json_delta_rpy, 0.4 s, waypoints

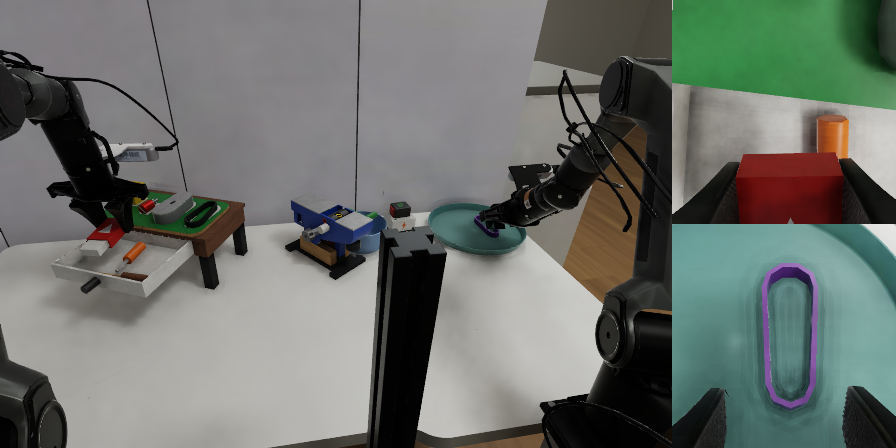R 475 -440 52, 70 -1 -71, -2 -100 0, 49. L 444 341 148, 14 -7 -99, -29 -96 3, 39. Camera -224 70 498, 85 -16 -50, -18 -98 0

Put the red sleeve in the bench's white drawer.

{"right": {"position": {"x": -1.0, "y": -1.9, "z": 0.0}, "rotation": {"roll": -0.5, "pitch": 0.3, "yaw": -0.2}, "grip": 0.50}, "left": {"position": {"x": 11.0, "y": 14.1, "z": 5.7}, "rotation": {"roll": 1.1, "pitch": -1.1, "yaw": -4.0}, "grip": 0.00}}
